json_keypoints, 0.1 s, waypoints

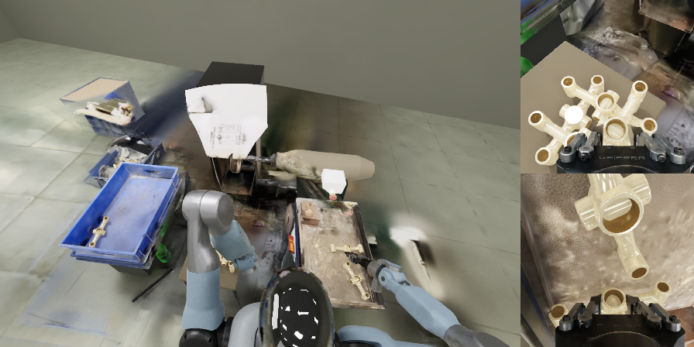R 468 -402 503, 64 27 -72, -11 96 26, 34. L 398 224 562, 45 29 -84, 55 -84 0, 34. Camera -49 73 1656, 67 4 -74, 10 -99 3
{"right": {"points": [391.6, -433.8, 589.8, 471.1, -427.8, 496.1, 465.4, -376.2, 510.0]}, "left": {"points": [343.6, 188.9, 663.5, 412.4, 201.5, 562.3, 382.7, 246.7, 562.2]}}

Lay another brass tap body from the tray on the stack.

{"right": {"points": [390.9, -430.7, 598.1, 469.0, -409.4, 509.0, 467.1, -390.2, 514.2]}, "left": {"points": [343.3, 190.2, 662.6, 415.4, 196.3, 561.1, 378.2, 252.8, 560.6]}}
